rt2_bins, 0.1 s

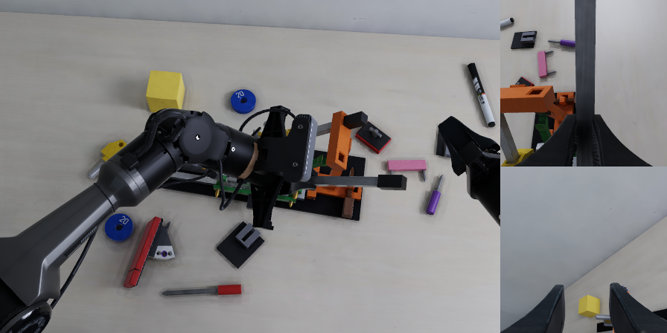R 335 -237 349, 86 46 -24, 8 -58 -81, 32. L 300 -61 244, 12 -70 -71, -98 5 -21, 12. Camera -1 -14 951, 40 4 -91, 10 -99 0

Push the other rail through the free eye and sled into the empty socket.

0 124 132 126 127 130 133 171 130 127 128 127 129 130 255
